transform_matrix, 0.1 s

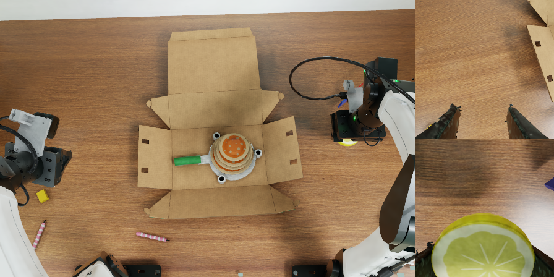R 335 -303 68, 9 1 -100, 1 -100 -1, 63. L 246 342 206, 54 -15 -83, -24 -97 2, 40. Camera 17 12 867, 36 3 -93, 0 -100 -3
right matrix: 0.996 0.013 0.090 0.335 0.012 -1.000 0.011 -0.303 0.091 -0.009 -0.996 0.068; gripper: 0.063
left matrix: 0.806 -0.242 0.540 0.246 -0.189 -0.970 -0.152 0.342 0.561 0.021 -0.828 0.206; gripper: 0.040

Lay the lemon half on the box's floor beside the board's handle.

right matrix: 0.991 -0.043 0.124 0.351 -0.043 -0.999 -0.006 -0.286 0.124 0.001 -0.992 0.085; gripper: 0.058
left matrix: 0.806 -0.243 0.540 0.246 -0.189 -0.970 -0.154 0.342 0.561 0.022 -0.828 0.206
